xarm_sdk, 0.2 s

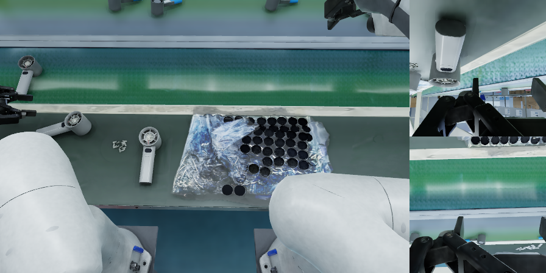R 347 -274 396, 47 2 -88, 2 100 3, 88. L 411 529 79, 40 -74 -53, 88 47 1, 64. Camera -123 -9 717, 56 2 -83, 2 -100 -1
right.set_servo_cartesian([346.8, -274.0, 396.2, 177.9, 27.7, 178.1])
right.set_gripper_position(850)
left.set_servo_cartesian([410.7, 529.2, 78.8, 179.2, 57.7, 117.6])
left.set_gripper_position(624)

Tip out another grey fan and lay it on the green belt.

left.set_servo_cartesian([385.7, 524.7, 86.1, 176.4, 57.9, 108.8])
left.set_gripper_position(621)
